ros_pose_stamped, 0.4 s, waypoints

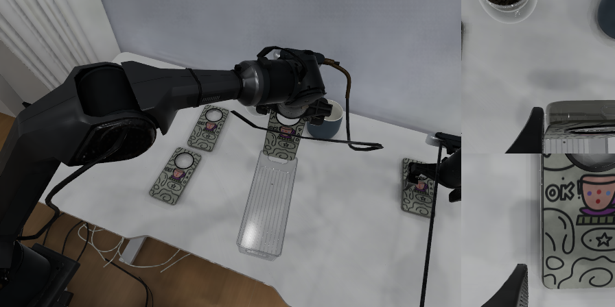R 481 -386 62, 2 1 -100, 3 -100 -1, 98. L 458 -16 232, 49 4 -87, 9 -100 0, 80. Camera 19 -41 713, 51 19 -84, 34 -94 0
right_pose: {position: {x: 0.4812, y: -0.3862, z: 0.0623}, orientation: {x: -1.000, y: -0.016, z: -0.008, w: 0.003}}
right_gripper: {position: 0.0979}
left_pose: {position: {x: 0.4577, y: -0.0159, z: 0.2320}, orientation: {x: -0.965, y: -0.043, z: -0.257, w: 0.011}}
left_gripper: {position: 0.0798}

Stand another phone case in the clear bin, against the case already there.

right_pose: {position: {x: 0.4808, y: -0.3873, z: 0.0315}, orientation: {x: -1.000, y: -0.016, z: -0.013, w: 0.003}}
right_gripper: {position: 0.0981}
left_pose: {position: {x: 0.4504, y: -0.0191, z: 0.1877}, orientation: {x: -0.965, y: -0.043, z: -0.258, w: 0.012}}
left_gripper: {position: 0.0694}
